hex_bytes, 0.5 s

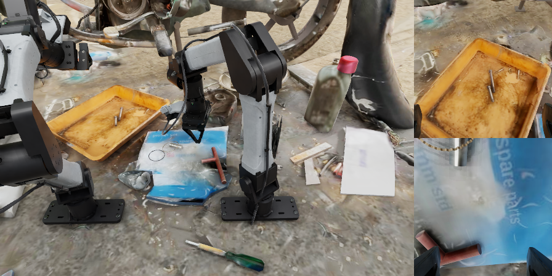R -30 561 692, 8 100 -1, 19 -1 98, 68. L -374 332 721, 1 57 82, 100 -1 0, 98. Camera 636, -1 65 76, 100 1 0

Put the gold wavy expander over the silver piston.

AB573B8787F07197034F0800800800800800800000
